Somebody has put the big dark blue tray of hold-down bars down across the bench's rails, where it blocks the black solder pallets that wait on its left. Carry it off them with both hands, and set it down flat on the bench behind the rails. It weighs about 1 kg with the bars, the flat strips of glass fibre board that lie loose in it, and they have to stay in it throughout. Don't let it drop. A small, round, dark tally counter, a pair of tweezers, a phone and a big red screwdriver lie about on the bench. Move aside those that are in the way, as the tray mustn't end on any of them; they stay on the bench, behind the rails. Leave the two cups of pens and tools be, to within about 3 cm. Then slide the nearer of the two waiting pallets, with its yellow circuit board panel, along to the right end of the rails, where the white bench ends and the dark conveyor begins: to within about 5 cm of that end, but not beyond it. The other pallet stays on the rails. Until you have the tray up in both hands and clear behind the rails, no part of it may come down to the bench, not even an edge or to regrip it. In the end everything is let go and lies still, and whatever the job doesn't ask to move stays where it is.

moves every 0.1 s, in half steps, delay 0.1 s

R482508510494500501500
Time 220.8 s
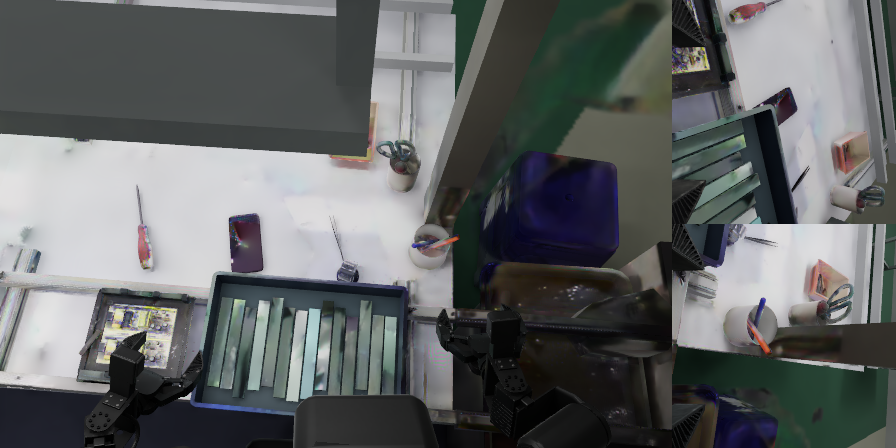C567 R566767326493559580600499510108e589751206 L425768308525560576594502467109e427728179

R467516517486500500500
R447516532484500502500
R439512543483500504500e470530631
R430520548477500505500e491512630
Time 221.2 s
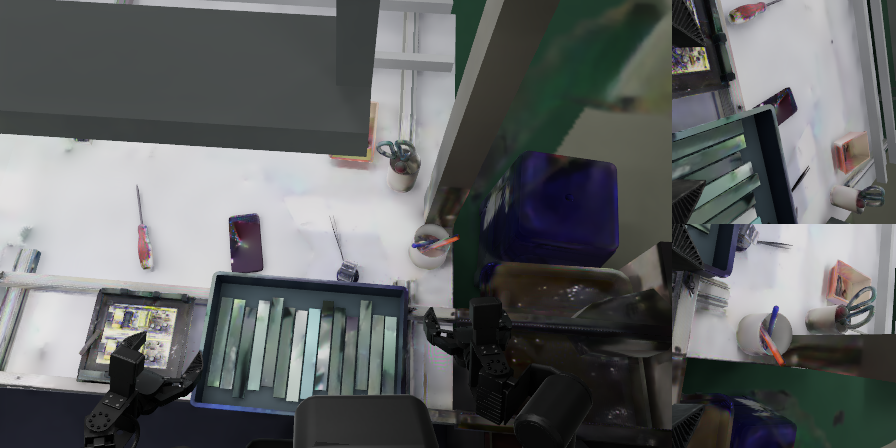C567 R559771328494568573600500509108e581758221 L425768308525560576594502467109e427728179

R428532548471500504500
R416538548469500505500e538478625
R412536548469500503500e585448622
R427536540470498500500
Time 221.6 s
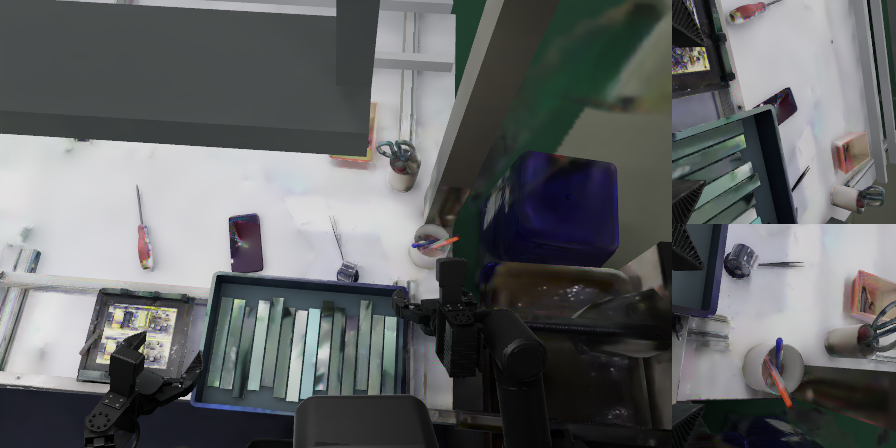C567 R544777337491581558600507506108e583756244 L425768308525560576594502467109e427728179

R429536540472498500500
R431534542473500502500
R429532544473502502500
R425530543473502504500e457456597
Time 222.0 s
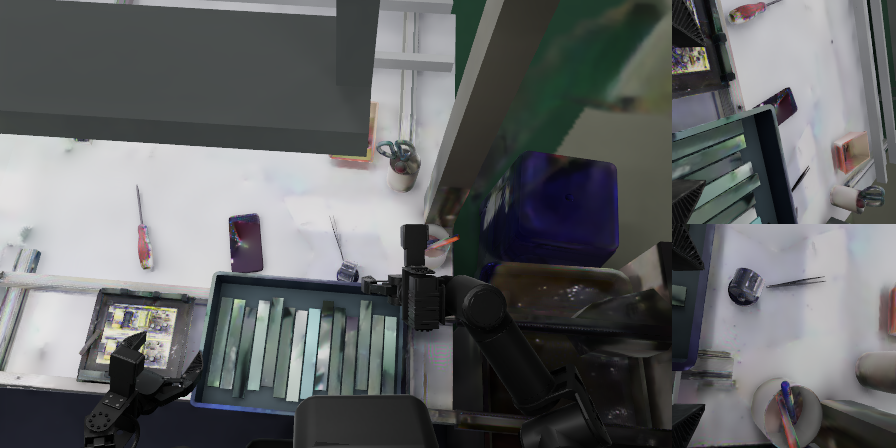C567 R529786344489591540599510504108e589746266 L425768308525560576594502467109e427728179

R425528543473502504500
R431532542473504504500
R432536538475504506500
R445540532479504505500e452450562
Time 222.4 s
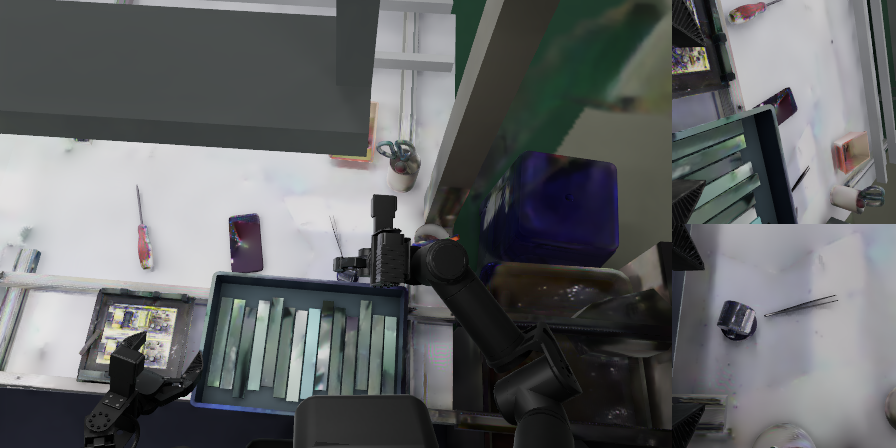C567 R515793351486597521599514499108e578739282 L425768308525560576594502467109e427728179

R454542525483502504500e463448555
R479544521490502500500
R484544514492502501500
R495528505
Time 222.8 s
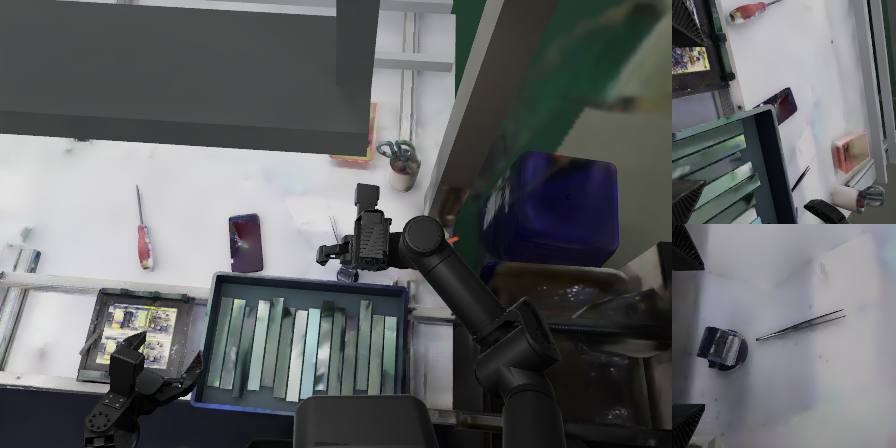C567 R506802356483598511598518495108e570732291 L425768308525560576594502467109e427728179

R498506502e499488508
Re505490507
R503498505
hold
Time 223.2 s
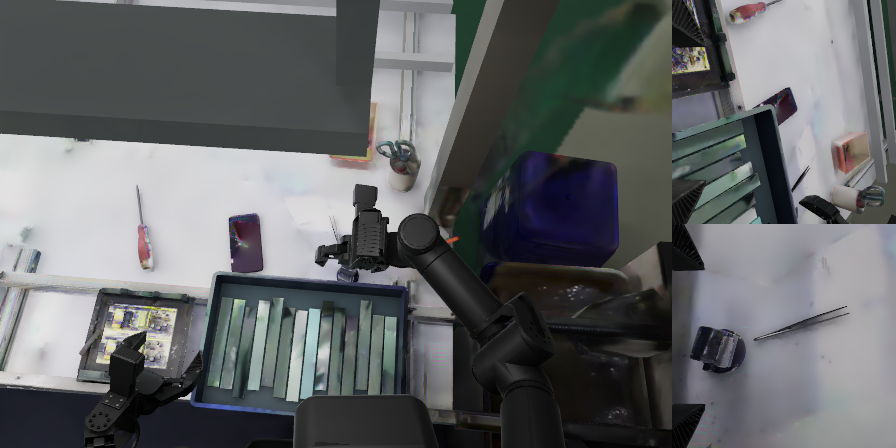C567 R506804356483598509598517494108e569730292 L425768308525560576594502467109e427728179

hold
hold
L508510529496496501500
L516518557491490503500
L534518598491488503500
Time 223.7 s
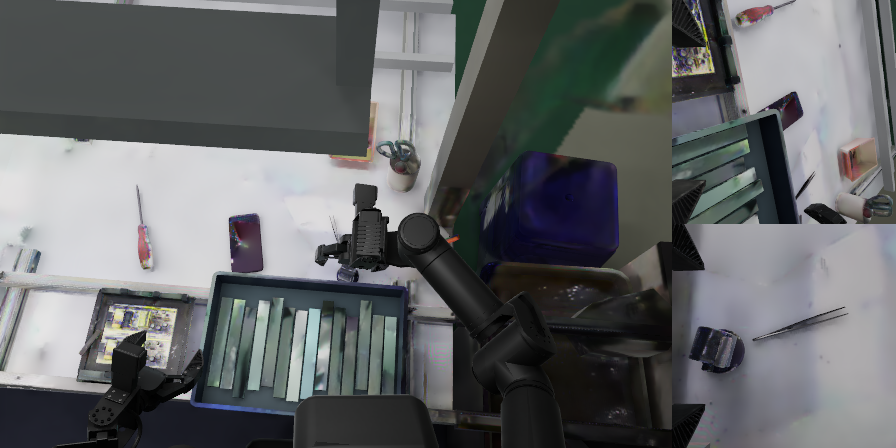C567 R506804356483598510598517495108e569730292 L424771311522563574596502471109e424733185

L540524621490484502500e455622691
L546524636490484500500e493614725
L544526636488484502500
L548526637486480500494
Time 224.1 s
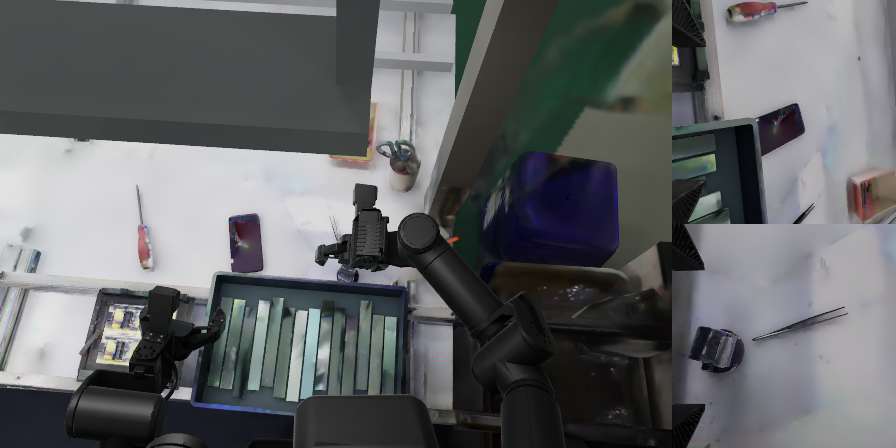C567 R506804356483598510598517495108e569730292 L431778332511571570598502483109e418753217

L536542639477474503494e486506702
L542554652474470500493e528506717
L548560663470466500495e556496719
L552572651472472498500e551484684
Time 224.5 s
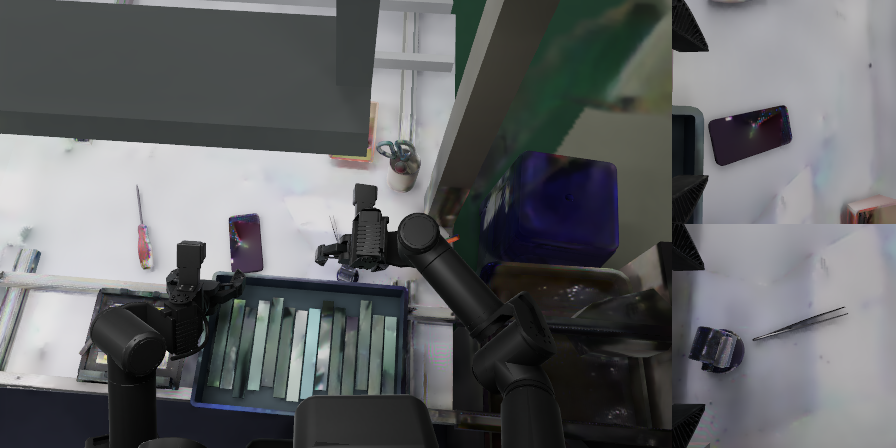C567 R506804356483598510598517495108e569730292 L435786352501577563600501497103e419756244

L552578625478480497500e536472637
L532580584486488500500
L521582560490492499500
L514576544494494499500
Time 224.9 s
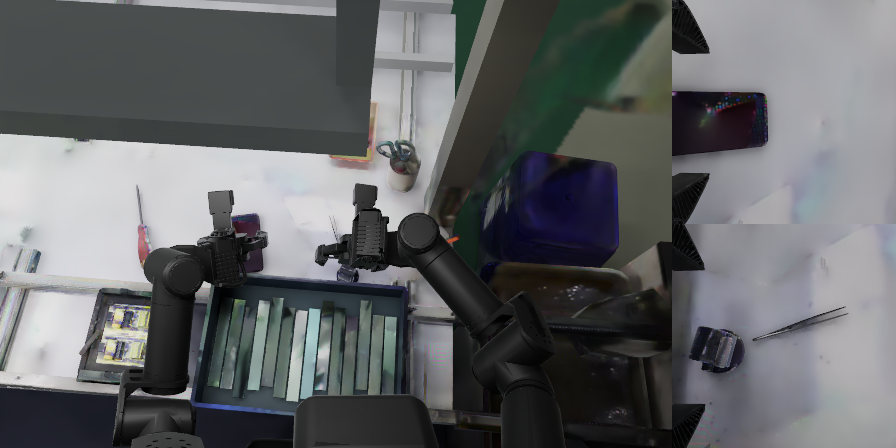C567 R506804356483598510598517495108e569730292 L443802374494585552599500511101e425753269

L511570536496494499500e501482533
L506540517e497488520
L499514504
hold
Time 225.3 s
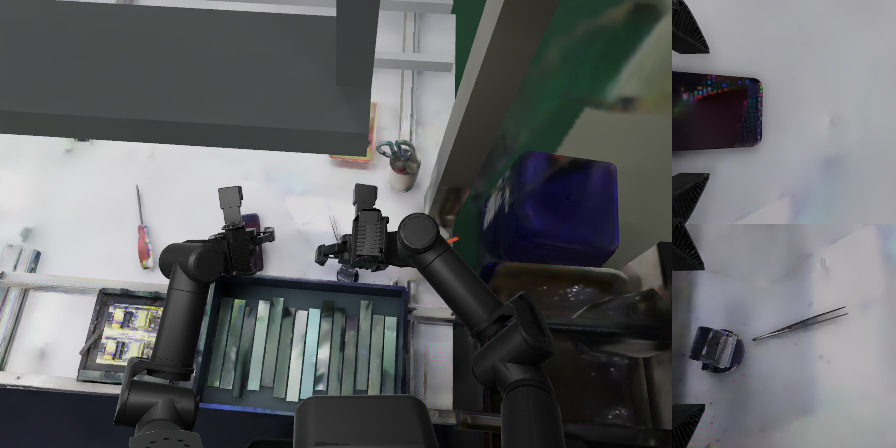C567 R506804356483598510598517495108e569730292 L444813379493586550599500515101e426750274

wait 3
R502504498500500500491 L498502502
R504508499500500500491 L498504500
R506510499500500500492 L498504500
R506512499 L500506500
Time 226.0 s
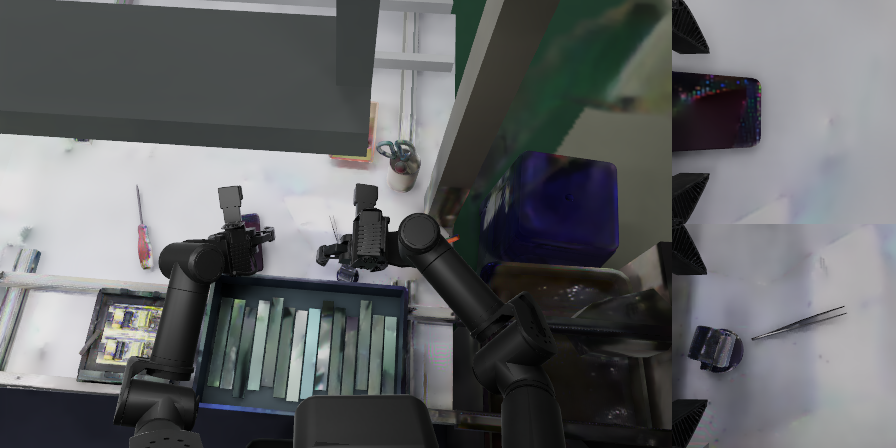C567 R506804356483598510598518495101e569730292 L444813380493586550599500515101e426750274

R506512499e511486508 L498506498
R506510499500498498492e511484508 L498506498498498500495
R512508502503498496492 L500506498498498500495
R504508501500498498493 L502506498
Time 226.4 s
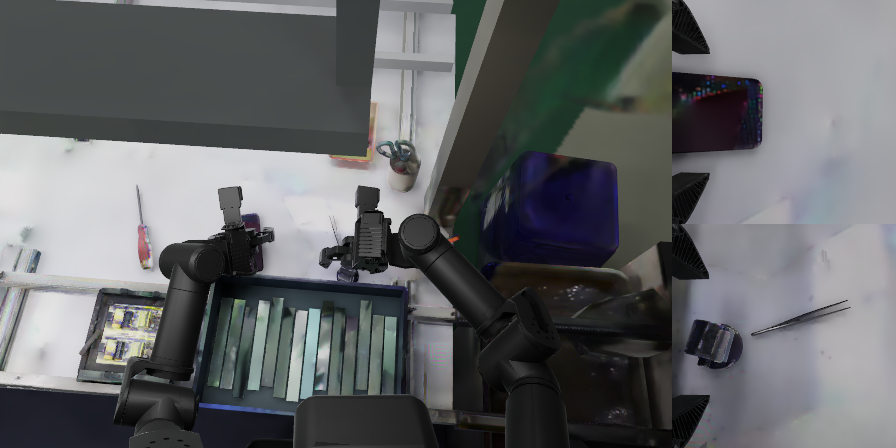C567 R507806356483598510598518495096e571728293 L444814379492587549599500515100e426750274

R504510499 L502506500e490496500
R502508500 L500506500e490496500
R500506500500500500491 L496504497
R498508500500500500491e506492503
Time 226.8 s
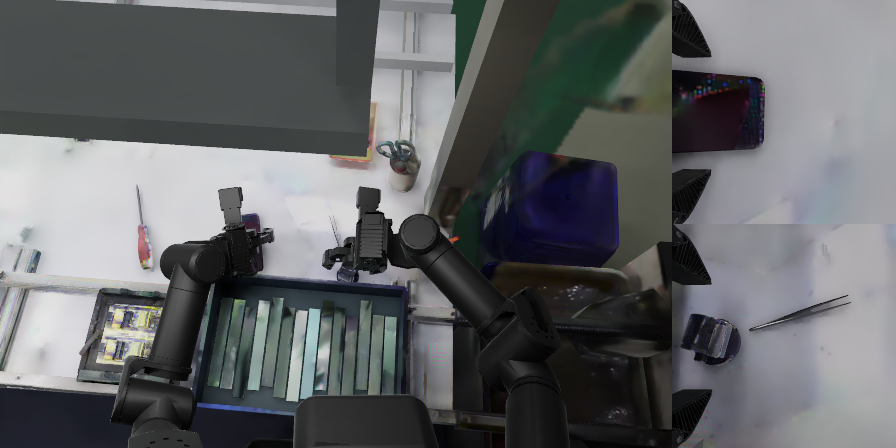C567 R508808356484598509598517495090e571728293 L444815379493587549599500515097e425750274

R498510498500500500492e505492505 L500502500
R506510501
R504506501
R502508500 L500504500
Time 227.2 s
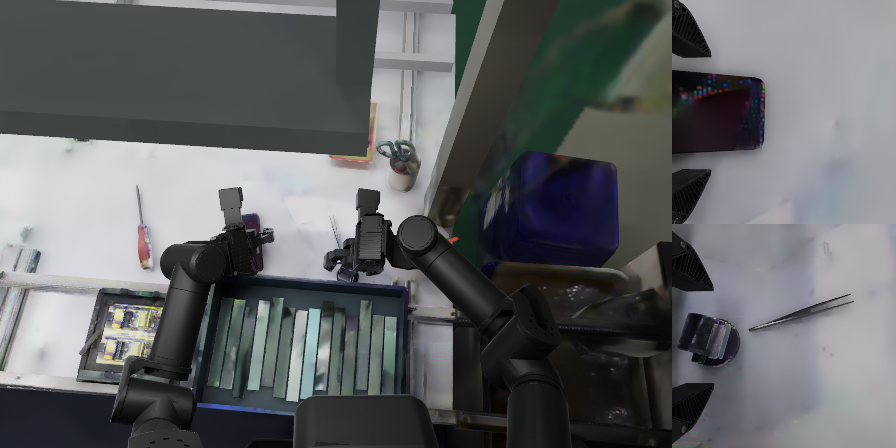C567 R508810356483598509598517495082e571727294 L444815379493587549599500516097e425750274

R500508500 L500506500
R498510500 L500508498
R496510497 L500508498
R498512498 L500512498
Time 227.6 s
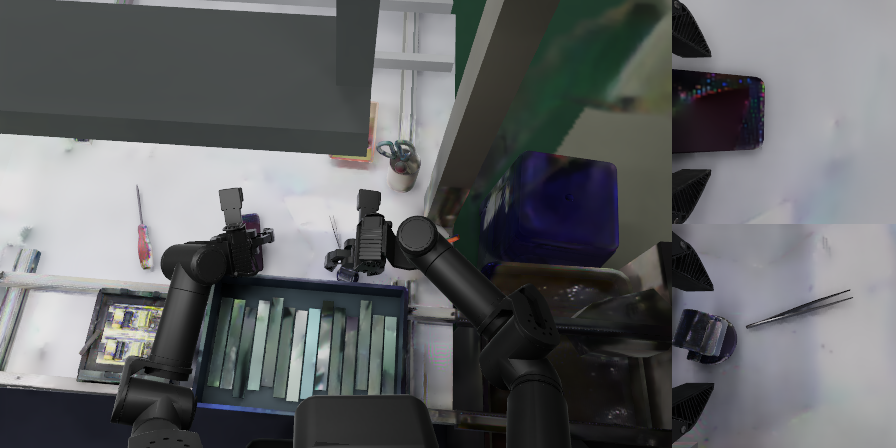C567 R508811357484598509598517495082e570727294 L444816380493587549599500516097e425750274

R498512498 L500514498
R498512498e501494504 L500514498
R497512495e503492505 L500512498
R502506500 L500508498
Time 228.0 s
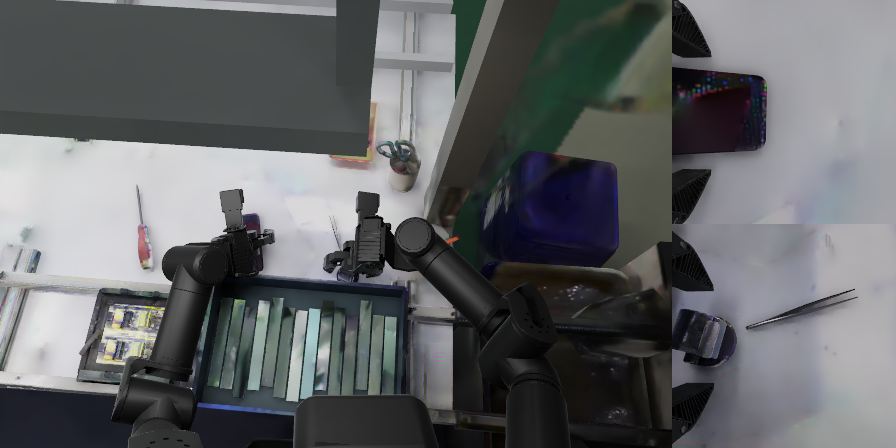C567 R507813356483598509598518495082e570727294 L444818380492587549599500516097e425750274

R504506501 L500508498e490496500
R502508500 L500512498e490496500
R500510500 L496512497
R498512498 L500510500
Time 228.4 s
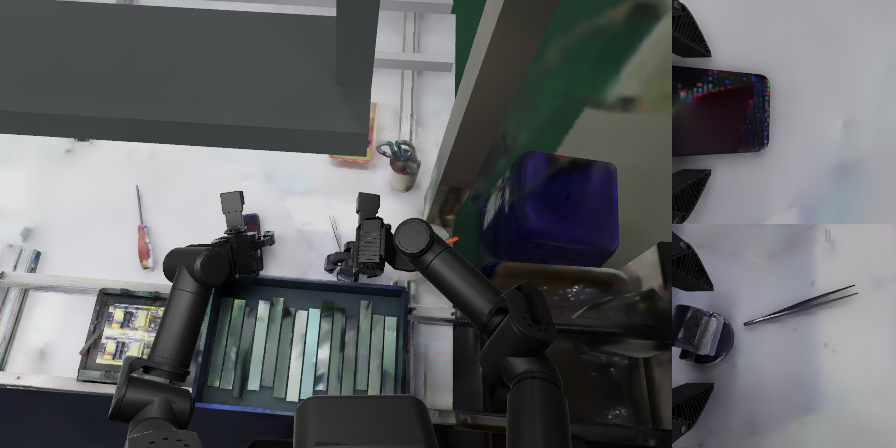C567 R508815356483598509598517495082e570726295 L444820379493587549599500516097e424749274

R496508497 L498506500
R498508498 L500508500
R498510498 L500508500
R499512496 L500510500
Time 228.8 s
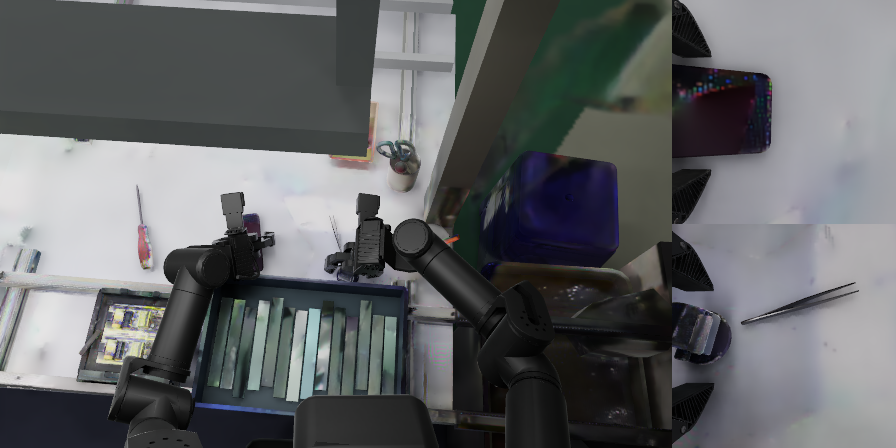C567 R508816357483598510598517495082e569726295 L444821379492587549599500516097e424749274

R499512496 L500514498
R497508495 L501512496
R500500500 L500500500500500500500
R500500500
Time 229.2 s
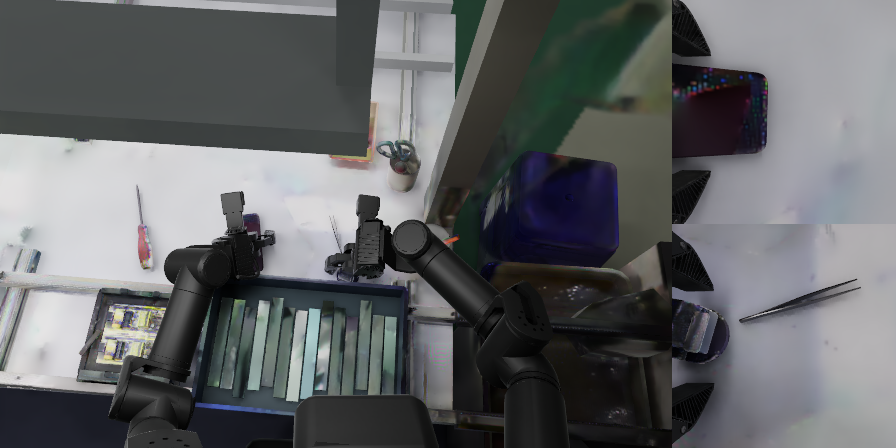C567 R508818357484598510598517495082e569726295 L444821381492586550599499516098e424749274

hold
hold
R496500499500500500460 L500498500500500500460
R496500499500500500460 L500494500500500500460
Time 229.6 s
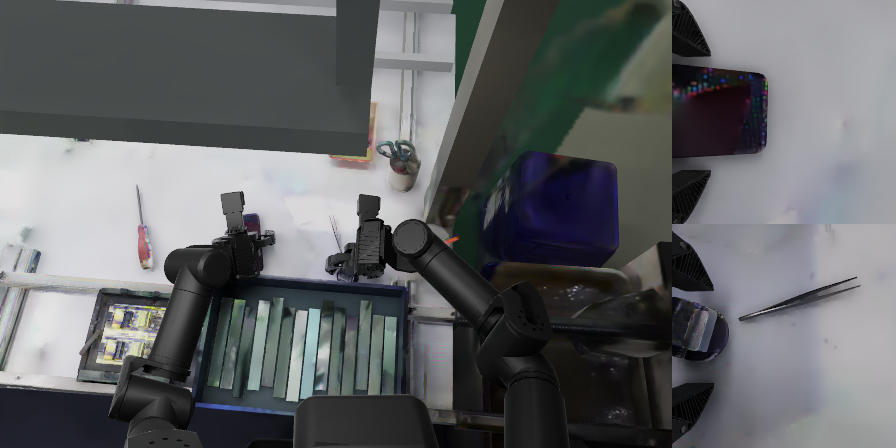C567 R508818357484598509598517494079e568726295 L444821381492586550599500516096e424749274

R498500500500500500460 L502492498500500500460
R499504496500500500460 L503498492498500500460
R501508492498500500460 L503500490496500499460
R503508490498500500460 L503502494498500500460
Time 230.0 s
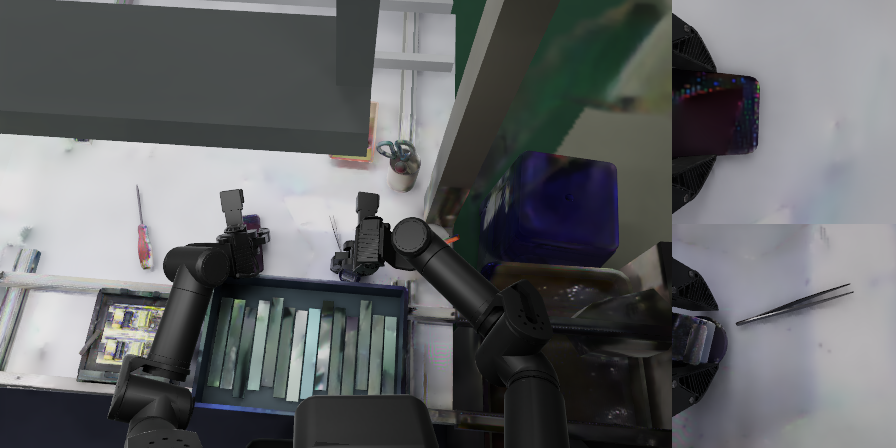C567 R508816358483598510598517495049e568726295 L444819381492586550599500516076e424749275

R503508490498500500460 L502502498500502498460
R503510490
R503510492498500500460
R503510492498500500460
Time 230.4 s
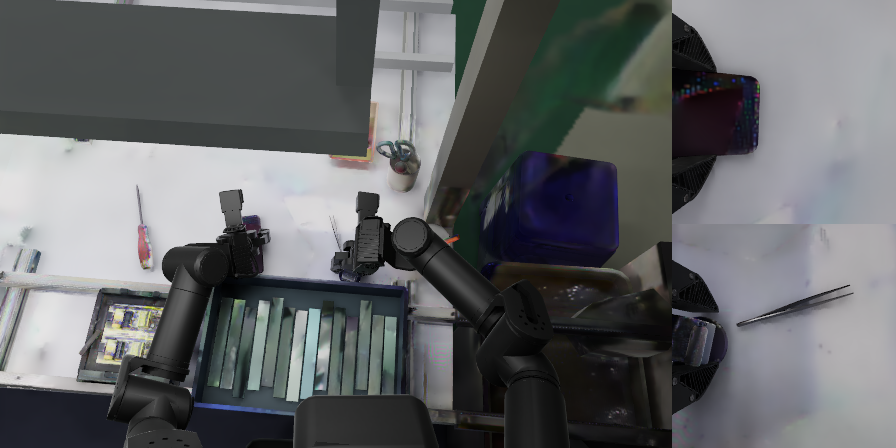C567 R508816358483598510598517495046e569726295 L444819381493586550599499516076e424749274

R503510490498500500460
R503510490
R503510492
R503510492
R503512490
R513500492498496498490 L490470499500496500490
R524490491498494498490 L478440501500494500490
R535484495500492500490 L434420508502488500490
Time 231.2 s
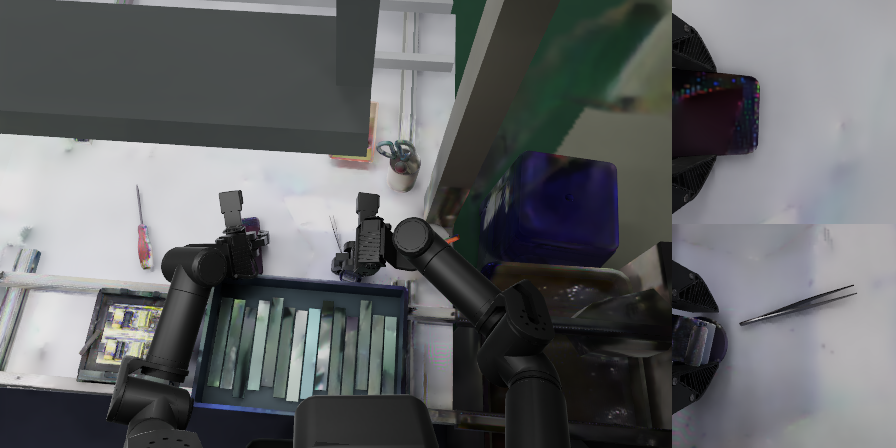C567 R509816357483598509598517496046e570726295 L443817379492587549599500516076e423749274

R534482503500490500490 L395420511504484501490
R540490504500488500490 L363446508504480501490
R546500505502488500490 L358472503502480500490
R542510504500492498490 L355490496500480500490
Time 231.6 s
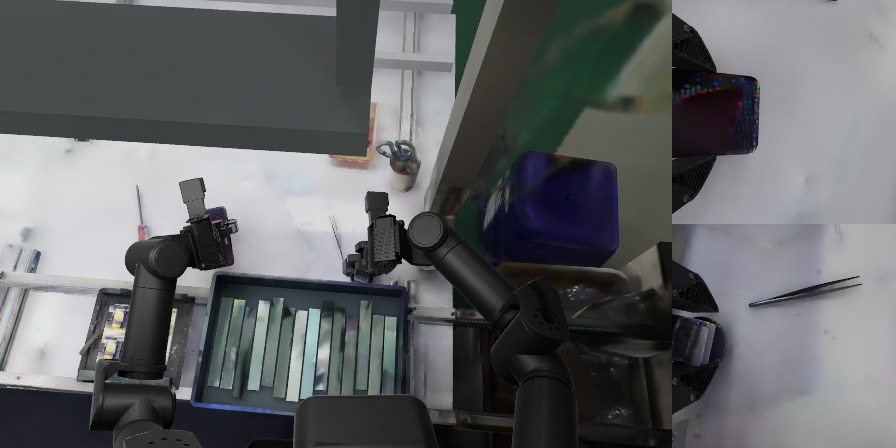C567 R516814356482598508598518504046e574724295 L423805380487586549596500527076e416746273

R526512502500494500490 L357490497502480500490e460480494
R510512501 L355488496502480500490e464476497
R506514501 L357488495500480500490
R504510501500500498524 L353486498502480500490
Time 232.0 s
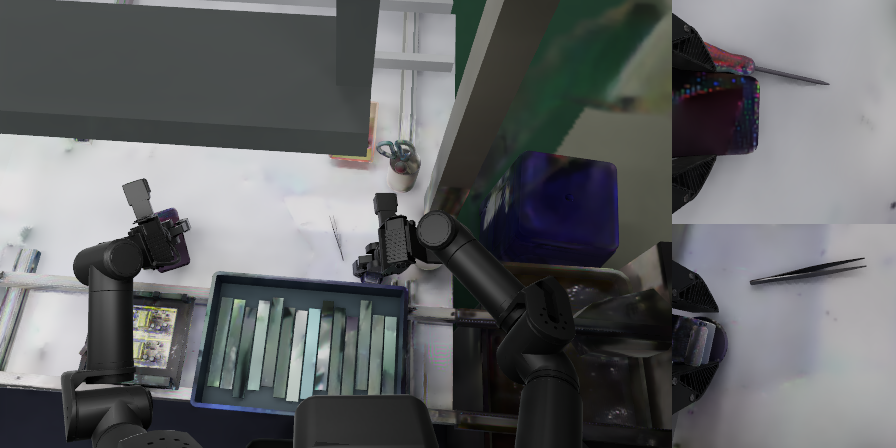C567 R520816357481598507598518508046e576723296 L395805378481587546592500539076e407741272

R505508497500500498524 L354482502502480500490
R505508495498500498522 L355486498502480500490
R503506496498500500510 L360486501502482500490
L393514500502486502490
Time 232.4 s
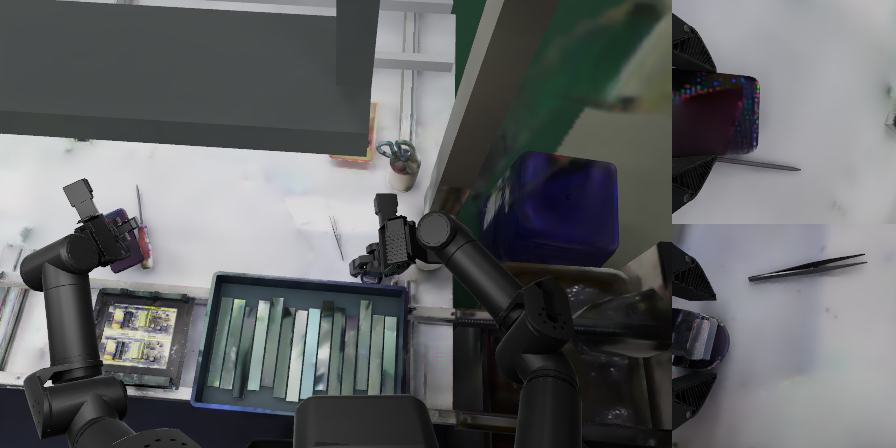C567 R520817357482598507598517508068e576723296 L367804377476587544587499550076e400733274

L425534503502488502490
L467556501
L489556504
L505546507
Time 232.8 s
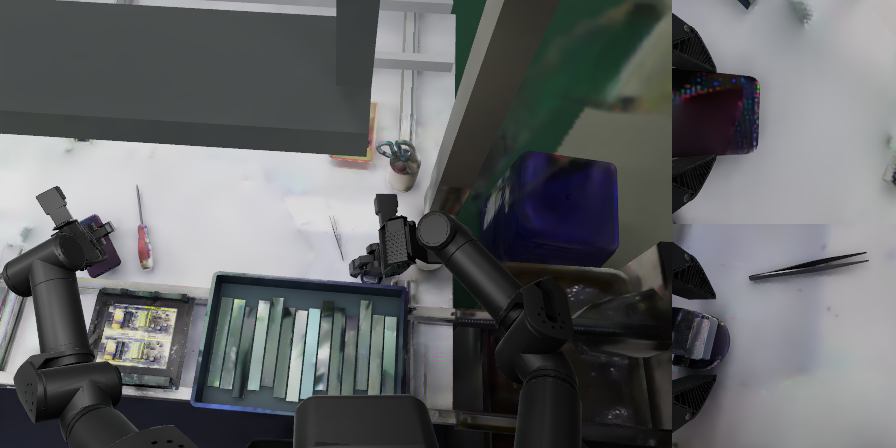C567 R521817357482598507598517508069e575723296 L353813376472586542583500555076e399728279

L503532507
L501510508502500498516
L503498509502500498516
L501496504500500500514
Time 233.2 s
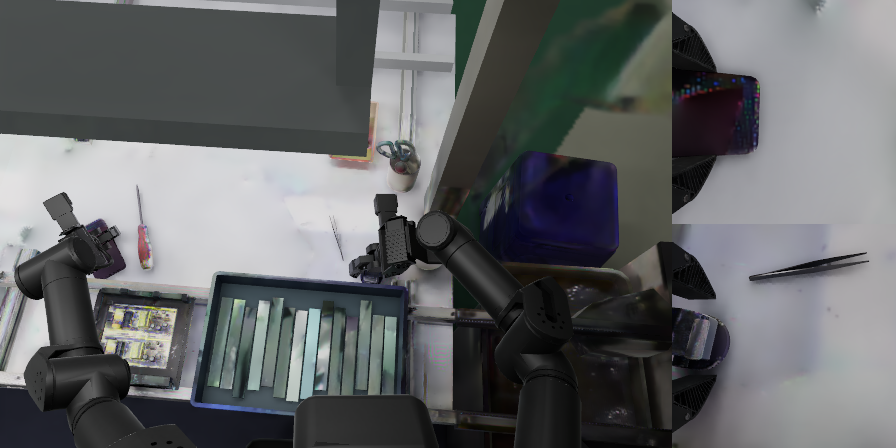C567 R520817357482598507598517508069e575723296 L353819376472586542583500555080e402728282

L501496504500500500508
L501496504
L501496504
L501498504
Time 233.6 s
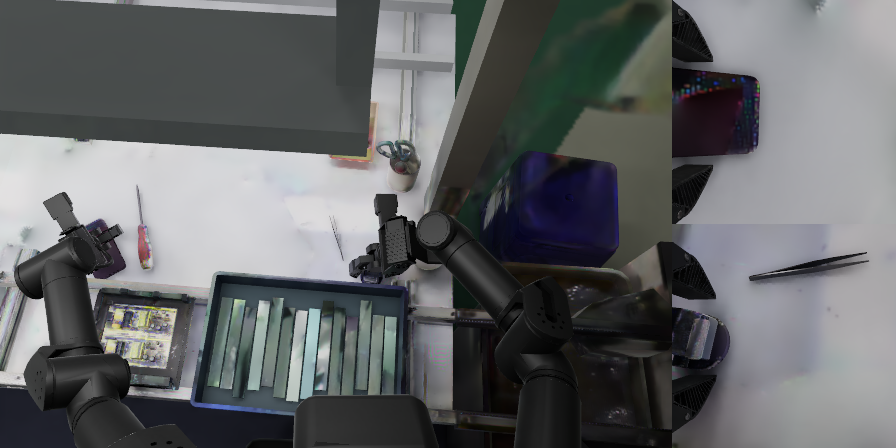C567 R520817357482598507598517508069e575723296 L353819376472586542583500555091e402728282

hold
hold
hold
hold
R499482504502500498460 L504472499
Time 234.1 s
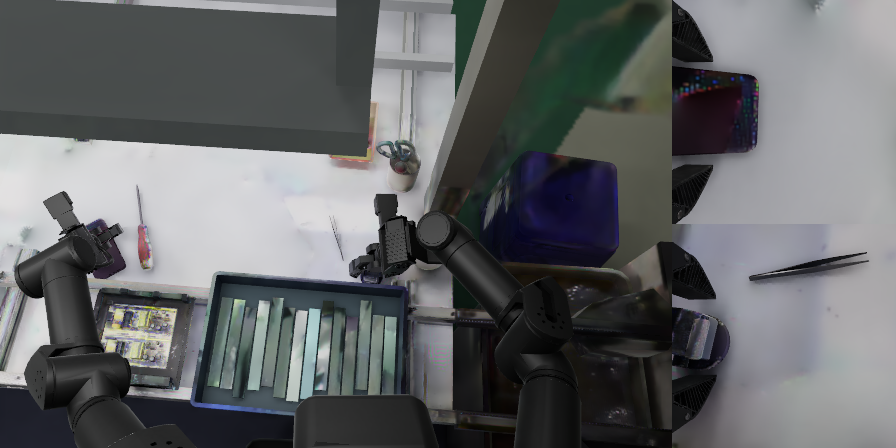C567 R520817357482598507598517508069e575722296 L353818377472586542583500555091e401728282

R499466510502500498460 L507444495500502500500
R493456519504498501460 L523418481504510503500
R492456523506498499460 L546410464504514503500
R477458533517494496465 L573432444502520502491
